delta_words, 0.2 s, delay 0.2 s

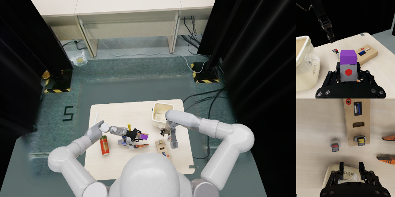R 108 1152 315, -8 99 -10, -98 -10 -18, 32. L -65 1140 293, 96 19 -19, -22 14 -97, 30. Camera 1299, -1 89 46, 100 2 0

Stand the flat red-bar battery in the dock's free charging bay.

R right 28 down 44 away 3 tipnear 3 ccw 5 tipright 6 open 1 L left 10 away 1 tipaway 5 cw 5 tipleft 4 close 30
